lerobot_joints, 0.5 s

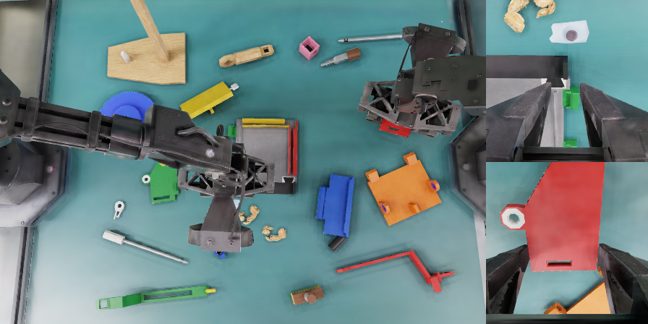R joints -15 -5 48 -8 55 98, 84 -255 52, 8 -12 -99, -34 -94 9, 53. L joints -4 22 13 1 57 88, -29 49 53, 0 1 -100, 3 100 1, 20. Camera -156 -7 792, 22 4 -97, 0 -100 -5
{"right_j1.pos": -15.2, "right_j2.pos": -4.7, "right_j3.pos": 47.7, "right_j4.pos": -7.6, "right_j5.pos": 55.3, "right_j6.pos": 98.0, "right_grip.pos": 72, "left_j1.pos": -4.4, "left_j2.pos": 21.9, "left_j3.pos": 13.2, "left_j4.pos": 1.1, "left_j5.pos": 56.9, "left_j6.pos": 88.2, "left_grip.pos": 27}

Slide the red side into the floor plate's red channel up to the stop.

{"right_j1.pos": -11.9, "right_j2.pos": -6.2, "right_j3.pos": 45.3, "right_j4.pos": -7.6, "right_j5.pos": 53.0, "right_j6.pos": 94.9, "right_grip.pos": 16, "left_j1.pos": -4.9, "left_j2.pos": 13.5, "left_j3.pos": 17.2, "left_j4.pos": 1.8, "left_j5.pos": 55.5, "left_j6.pos": 86.9, "left_grip.pos": 20}
